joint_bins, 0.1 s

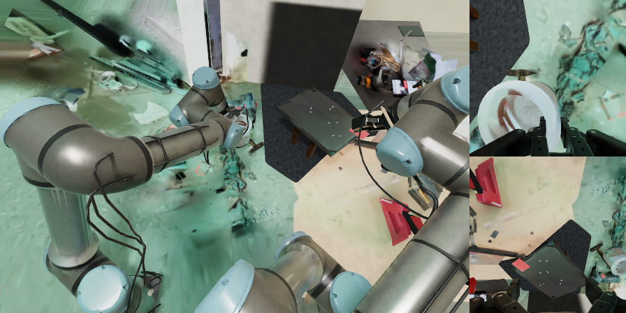R joints 45 -127 111 -95 -70 -41, 374 -363 403, 48 0 -88, 0 100 1, 88. L joints 55 -70 101 -136 -94 -75, 594 30 120, 16 -20 -97, -62 74 -26, 22. Camera -117 1 966, 57 -1 -82, 2 -100 2

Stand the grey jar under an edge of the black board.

128 128 128 128 128 128 255 121 131 125 128 129 125 0
